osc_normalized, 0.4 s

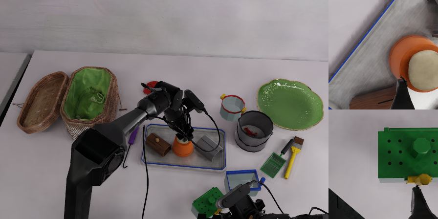R 109 -97 102, 47 36 -81, 62 -78 1, 27. L 366 37 105, 13 -19 -97, -82 -58 0, 51. Camera -217 56 957, 62 4 -78, 6 -100 0

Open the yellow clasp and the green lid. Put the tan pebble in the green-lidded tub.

[0.041, 0.030, -0.071, 0.001, 0.000, 0.004, 0.43, 0.007, -0.016, -0.086, -0.005, -0.002, -0.011, -0.04]
